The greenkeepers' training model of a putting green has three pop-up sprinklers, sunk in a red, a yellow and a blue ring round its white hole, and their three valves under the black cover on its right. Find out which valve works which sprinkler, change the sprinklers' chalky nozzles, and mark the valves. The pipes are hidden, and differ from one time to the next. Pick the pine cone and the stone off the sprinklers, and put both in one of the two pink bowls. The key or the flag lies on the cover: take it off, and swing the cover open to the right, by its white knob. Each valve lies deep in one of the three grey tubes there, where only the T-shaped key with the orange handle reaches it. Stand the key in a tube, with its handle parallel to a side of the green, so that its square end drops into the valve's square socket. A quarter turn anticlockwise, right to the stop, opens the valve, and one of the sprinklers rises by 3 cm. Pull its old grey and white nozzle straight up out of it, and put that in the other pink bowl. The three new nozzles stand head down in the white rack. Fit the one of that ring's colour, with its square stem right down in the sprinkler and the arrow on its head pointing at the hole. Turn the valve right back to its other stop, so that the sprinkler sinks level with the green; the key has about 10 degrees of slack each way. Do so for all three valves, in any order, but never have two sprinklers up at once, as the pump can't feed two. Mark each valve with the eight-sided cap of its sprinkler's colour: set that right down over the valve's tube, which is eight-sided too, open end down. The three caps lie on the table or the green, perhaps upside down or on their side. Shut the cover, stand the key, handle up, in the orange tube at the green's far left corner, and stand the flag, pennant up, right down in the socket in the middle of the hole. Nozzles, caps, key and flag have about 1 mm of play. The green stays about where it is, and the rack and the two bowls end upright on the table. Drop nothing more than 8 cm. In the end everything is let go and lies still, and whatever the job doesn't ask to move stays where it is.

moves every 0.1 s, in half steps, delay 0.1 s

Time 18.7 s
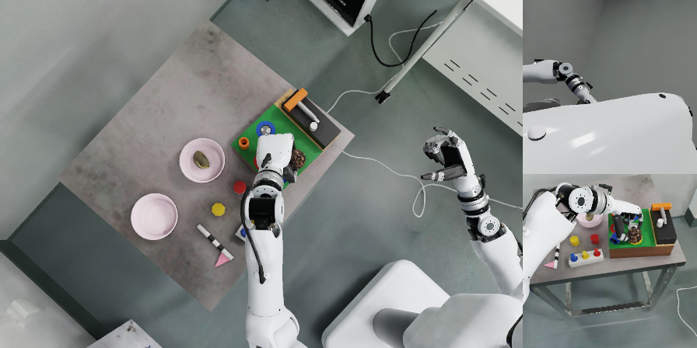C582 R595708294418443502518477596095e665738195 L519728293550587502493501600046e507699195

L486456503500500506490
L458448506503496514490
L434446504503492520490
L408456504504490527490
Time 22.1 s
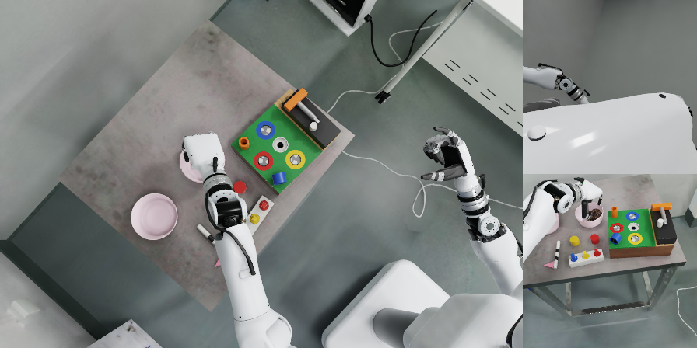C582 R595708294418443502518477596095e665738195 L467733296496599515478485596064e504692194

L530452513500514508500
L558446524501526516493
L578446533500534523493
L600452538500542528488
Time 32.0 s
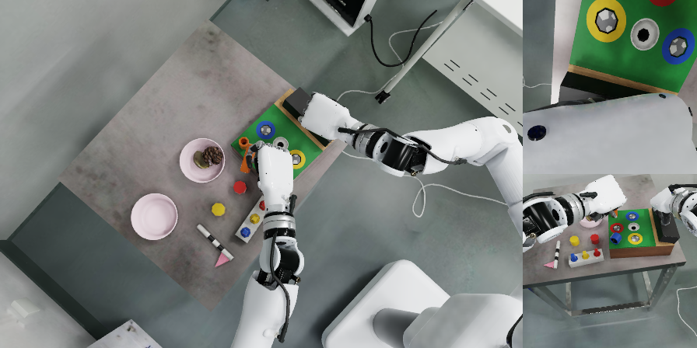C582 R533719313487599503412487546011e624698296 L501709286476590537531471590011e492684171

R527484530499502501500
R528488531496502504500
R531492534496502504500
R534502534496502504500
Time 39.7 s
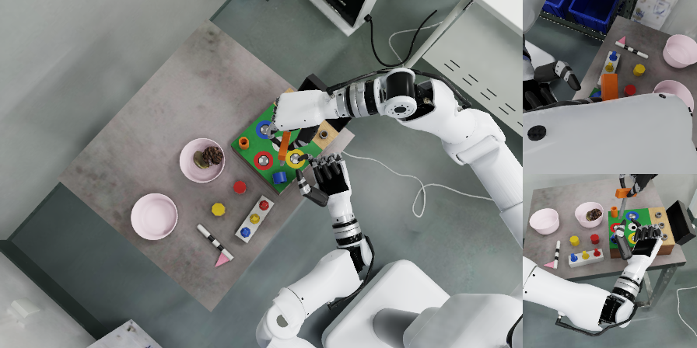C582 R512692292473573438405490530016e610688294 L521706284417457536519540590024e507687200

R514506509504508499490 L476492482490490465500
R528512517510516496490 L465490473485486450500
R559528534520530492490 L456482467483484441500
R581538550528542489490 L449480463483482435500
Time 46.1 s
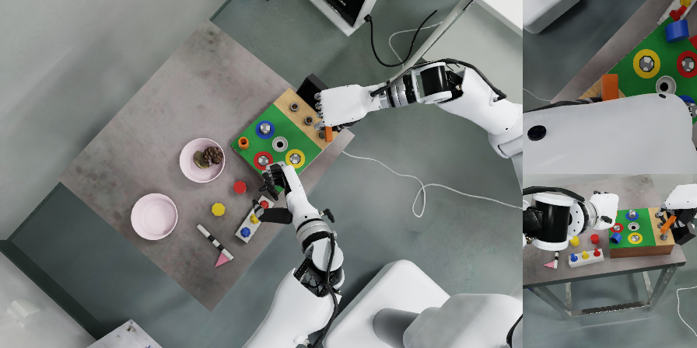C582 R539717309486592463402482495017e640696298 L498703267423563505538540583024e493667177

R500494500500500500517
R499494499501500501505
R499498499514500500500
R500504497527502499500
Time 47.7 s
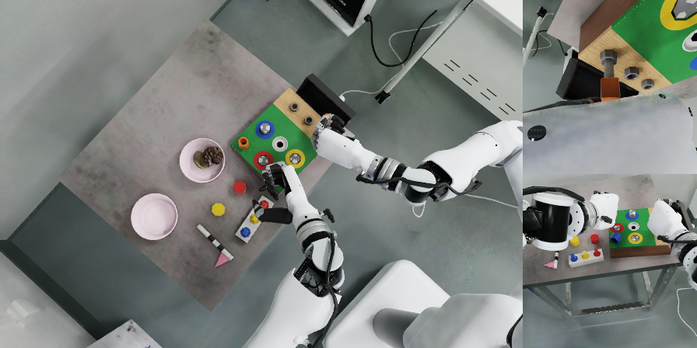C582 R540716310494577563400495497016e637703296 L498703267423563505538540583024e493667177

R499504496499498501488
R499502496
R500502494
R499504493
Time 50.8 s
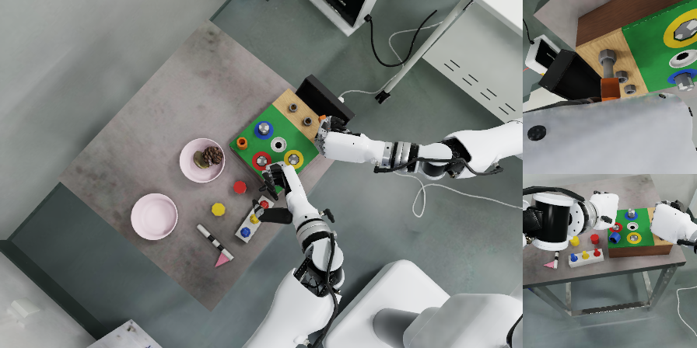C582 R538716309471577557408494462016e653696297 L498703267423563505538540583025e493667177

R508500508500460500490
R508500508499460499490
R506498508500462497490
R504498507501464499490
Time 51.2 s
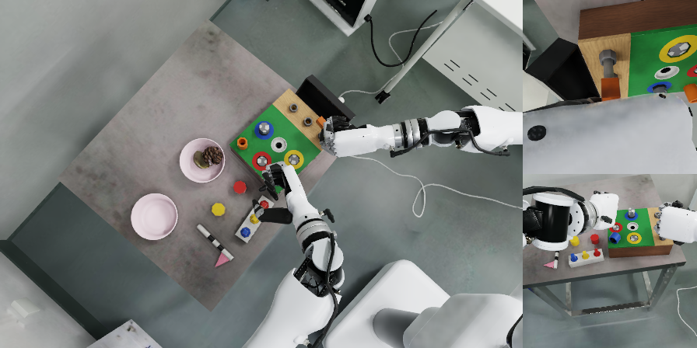C582 R539716309455577545425493435016e660691297 L498703267423563505538540583025e493667177

R501498507500472500490
R501498507500478500490
R500498506500484500490
R499498504500490500490
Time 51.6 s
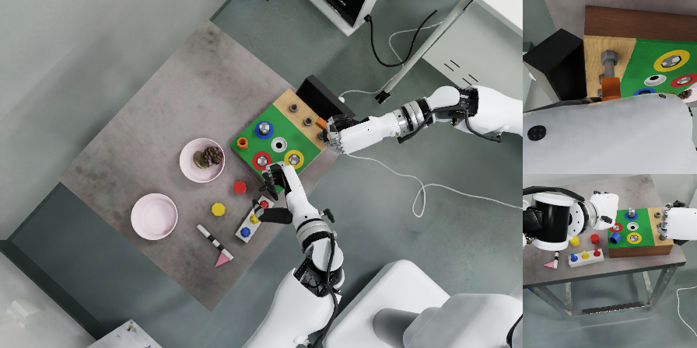C582 R539716309446577534440494420016e659689298 L498703267423563505538540583025e493667177

hold
hold
hold
hold
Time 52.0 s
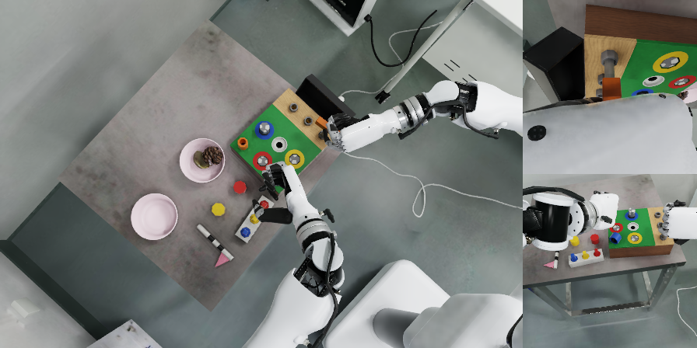C582 R539716310445577533442494418016e658689298 L498703267423563505538540583025e493667177

R500496500500500500521
R500496500500500500521
R500496500500500500514
R501496499500500500505
R504488496 L501506518506496497500e504492513
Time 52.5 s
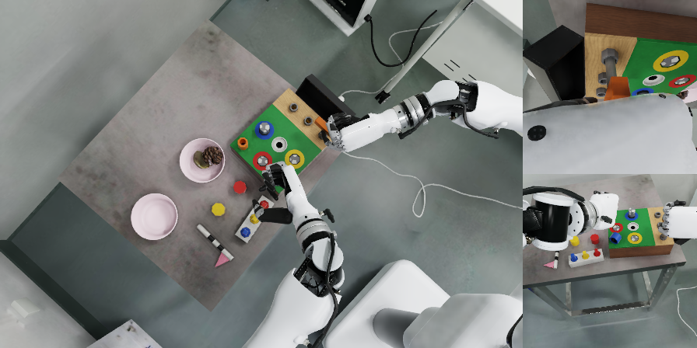C582 R539716310445577533442494418028e658688298 L498703267423563505538540583025e493667178

R506482494 L506512537511490492500e507502524
R513466493496504501500e518472499 L511522571520484483510
R518452493493508504500e528468497 L517536599525478475510
R525442509483524514500 L524548617531474469512
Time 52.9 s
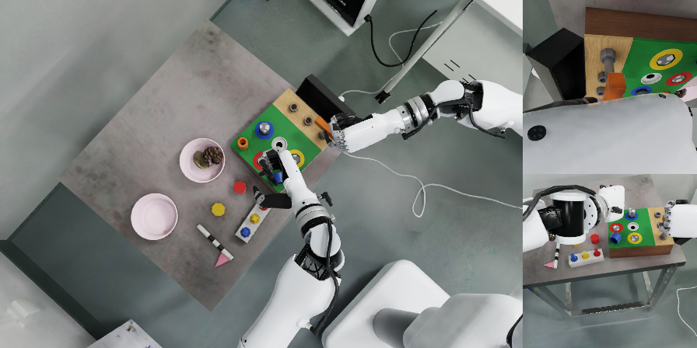C582 R541712309446578532441492420028e661686298 L498705278428569506532526591030e496670184

R533456516470538518500 L527550629534472466509
R542486526459548518500 L527552620531474466508
R544492530453556521500 L525548613530476470506
R544500527455554520500 L521536581521484479500
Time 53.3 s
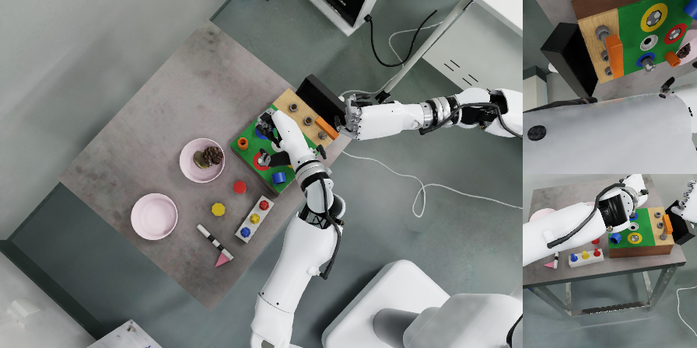C582 R546701314443576531423464447028e670684295 L501713303444582512515496599039e506681200

R541500521456550518500 L518526552511490486500
R528502514467536513500 L507512524506494494500
R518504504482520507500 L507506507
R508502500490508504500 L501504501
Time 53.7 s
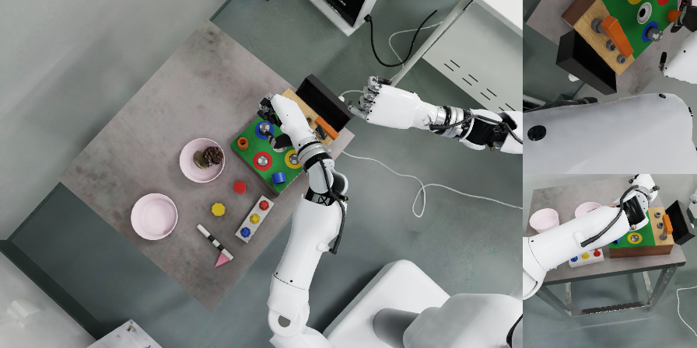C582 R553699319443577529418445484028e677684292 L503717313450585515508487599039e513686208

R504504496
R501504496
R500502494 L503502500
R499500496 L503502500
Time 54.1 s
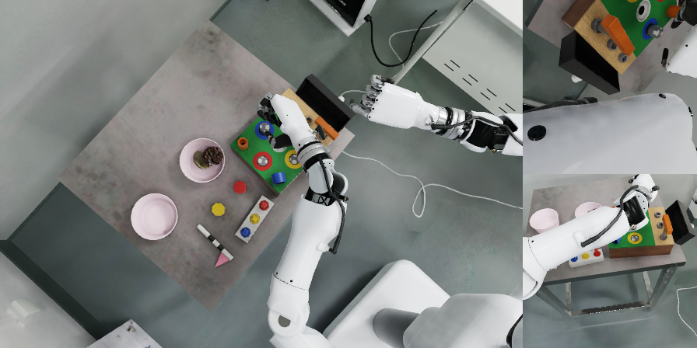C582 R554699320443577528418443488028e677684291 L503717313450585516508487599039e513686207

R499500496
R500502494
R500502494
R499500496
R499502496
R499502496
R500502494
R500500494
R499500496
R500502497
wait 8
L497512500
L493524499
L487544499
L482554499
L486544497
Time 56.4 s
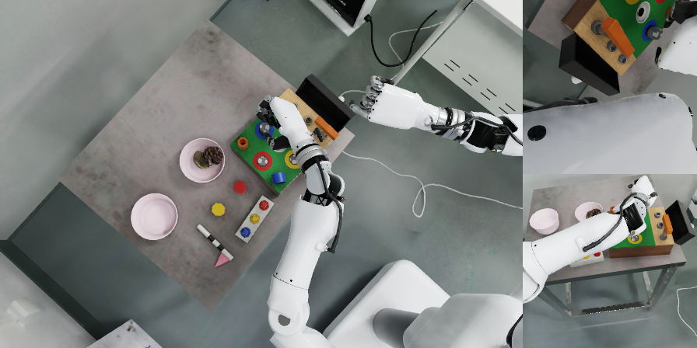C582 R554699319442577528419443488028e677684291 L502723313449585516508486599039e513689207

L492526497
L494512500501500499460
L496508501500500500460
L496504499500498500481
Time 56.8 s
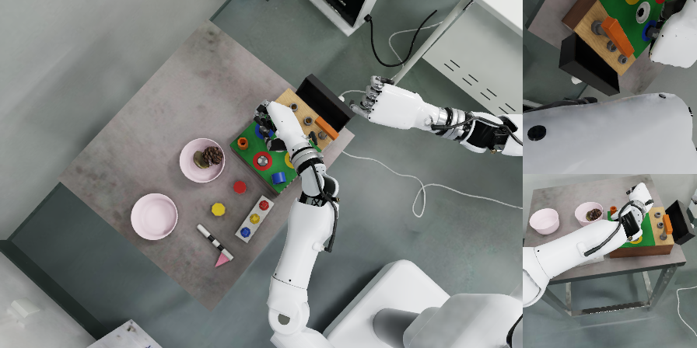C582 R554699319442577528419443488028e677684291 L501728313450585516508486599022e514692206

L496502499500498500480
L496502499499498499480
L496504499
L496502499
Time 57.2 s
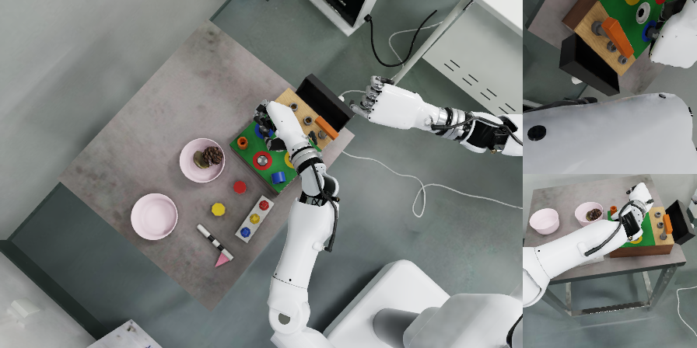C582 R554699319442577528419443488028e677684291 L501728313450585516508486599023e514692206

L496502499
L496502499
L496502499
L497498497
L499492499501500501490
L499476499
L499460501
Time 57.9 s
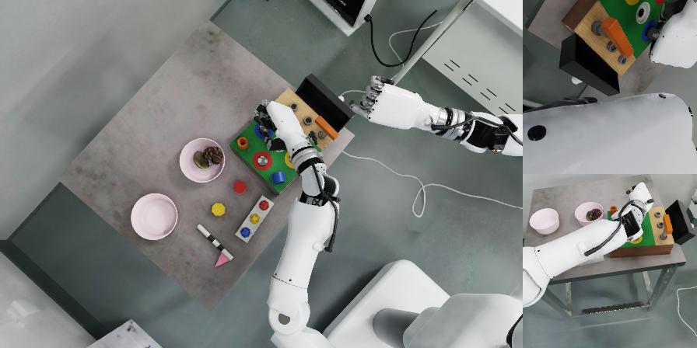C582 R554699319442577528419443488028e677684291 L501728313450585516508486599023e514691207

L499446504
L499446504
L497456503503496497490
L494466500501492496490
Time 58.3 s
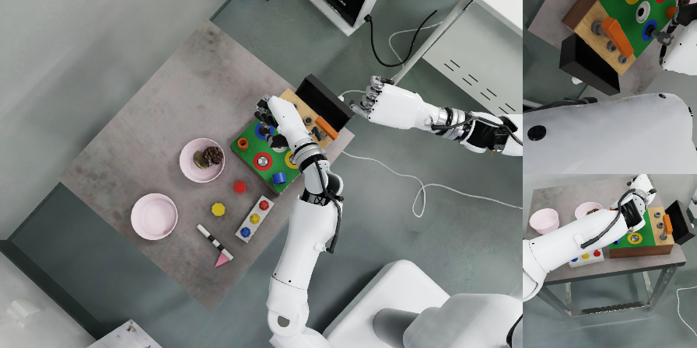C582 R554699319442577528419443488028e677684291 L502719313450585516507486599023e513687207

L486464491501482487490
L477456483503474480490
L452456466504468476490
L435464452503466475490
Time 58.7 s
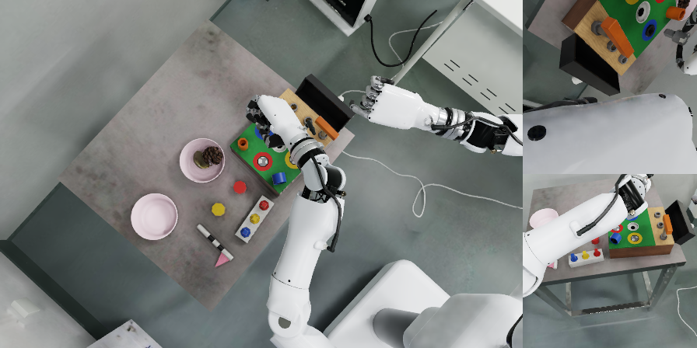C582 R554699319442577528419443488028e677684291 L498713310458590509491486599023e513683207

L408478433501468479490
L398490426501472482490
L393502418503474483490
L395508418503474483490
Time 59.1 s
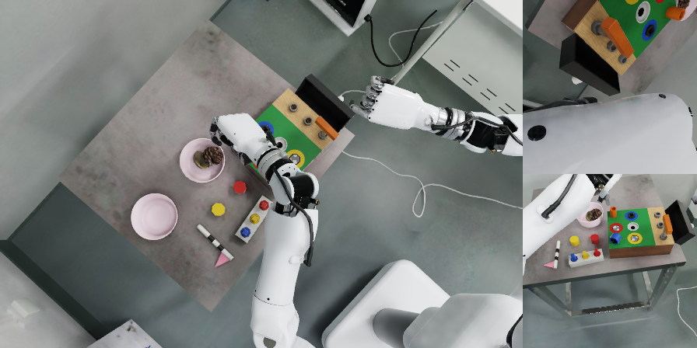C582 R554699319442577528419443488028e677684291 L481709296471596503469488594023e506681201

L394512416500476483490
L394514416500476483490
L394520416501476484490
L397526419501476484490
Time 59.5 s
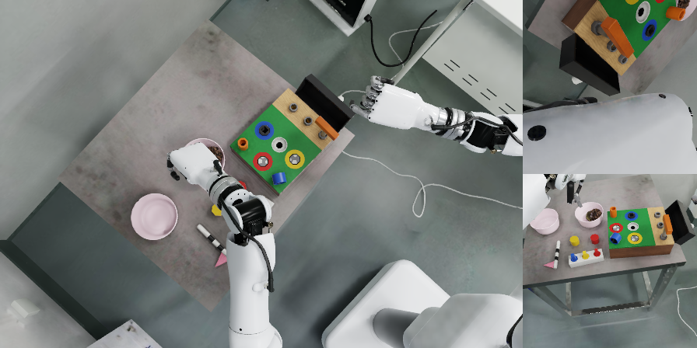C582 R554699319442577528419443488028e677684291 L460712279483599499452492588023e499682190

L400534419501474482490
L403540422501474482490
L420540433501478484490
L435538446501482487490
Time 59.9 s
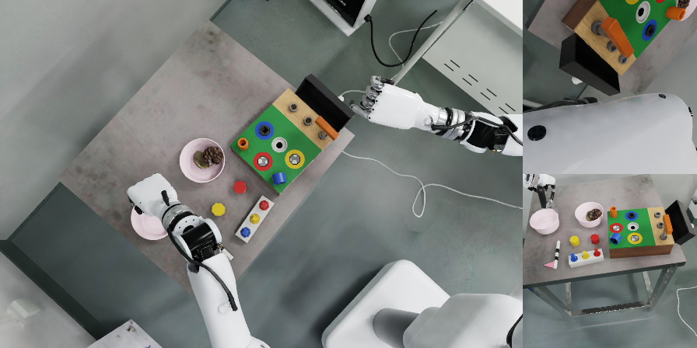C582 R554699319442577528419443488028e677684291 L441720264496600498437499578023e496683183

L459528467501490493490
L477518480500494497490
L490508493
L494502497
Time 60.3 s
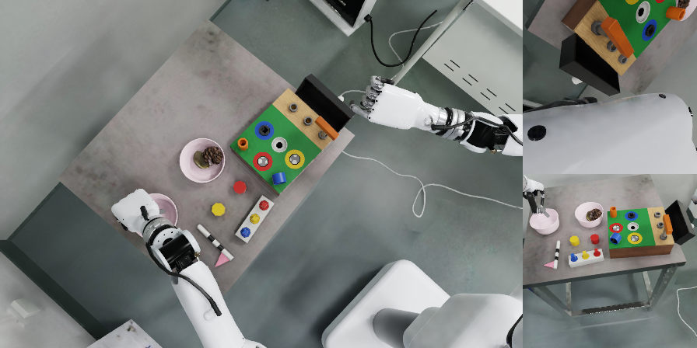C582 R554699319442577528419443488028e677684291 L433725258500600498432501574023e495683182

hold
hold
hold
L500506500
L501516501
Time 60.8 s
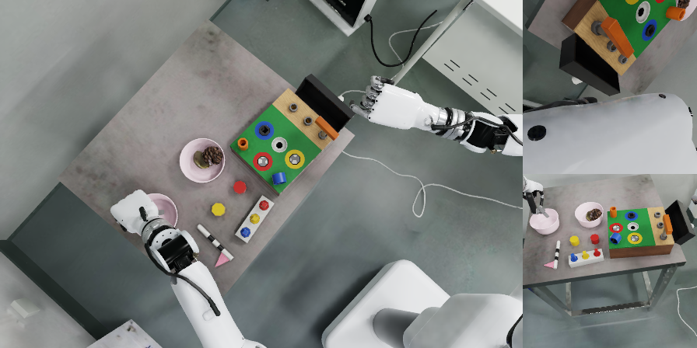C582 R554699319442577528419443488028e677684291 L433725257500600498432502573023e496684182

L500538500
L500552500
L500558497
L501554499
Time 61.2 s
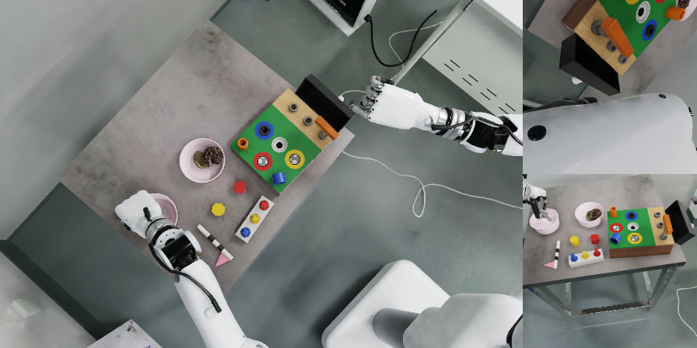C582 R554699319442577528419443488028e677684291 L433733258500600499432501574023e496687182

L501538499
L500524497
L497512497500500500522
L500508497499500499522
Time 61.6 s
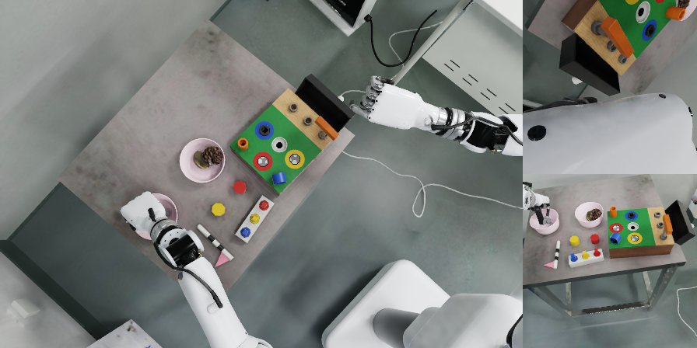C582 R554699319442577528419443488028e677684291 L433739258500600499432501574023e497690182

L501504499499500499517
hold
hold
hold
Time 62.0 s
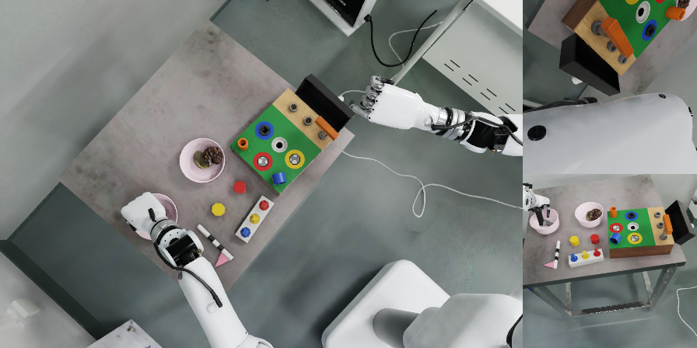C582 R554699319442577528419443488029e677684291 L433740258501600498432502574034e497690182

hold
L500490500
L500478500
L499462501501506507500
L499454499504514513500
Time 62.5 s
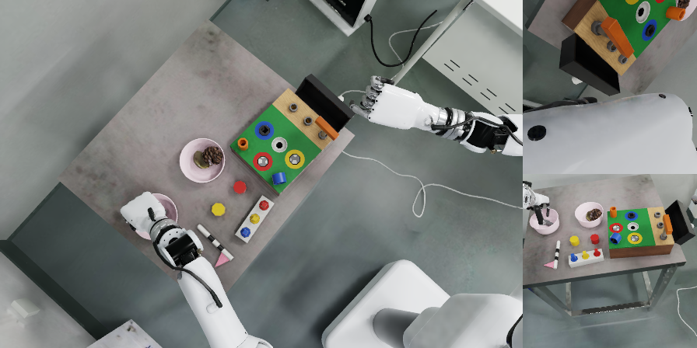C582 R554699319442577528419443488029e677684291 L434737258501600498433502574034e496689181

L503458494507530527500
L506468492508542537500
L531484480507552544500
L551490475510556550500
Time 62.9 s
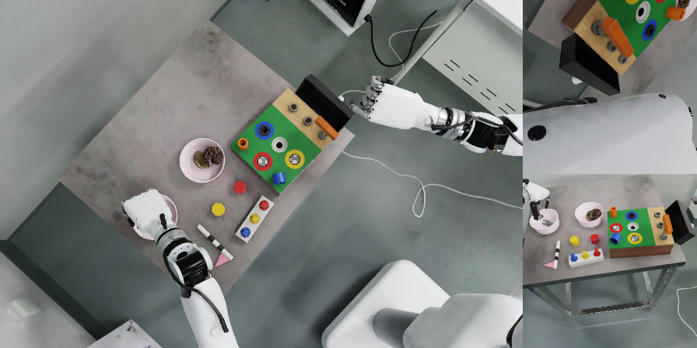C582 R554699319442577528419443488029e677684291 L436727259479597507456484588034e493691167

L582502466508558548496
L603506462508558548500
L619510461508558548500
L623514459507558547500
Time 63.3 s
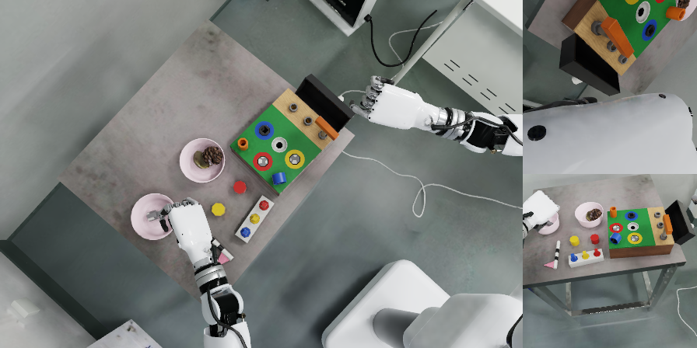C582 R554699319442577528419443488029e677684291 L454724255452582531507468595034e493693143

L625518461507558547500
L620522462507556547500
L609528465506552542500e521504451
L595528470507550538500e518508465
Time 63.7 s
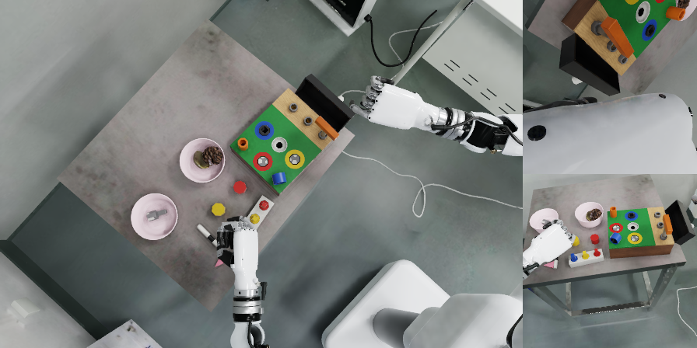C582 R554699319442577528419443488029e677684291 L481726249445559559556474578034e497692127

L567520479507534527500
L540518483503520517500
L520508492500510508500
L503504497
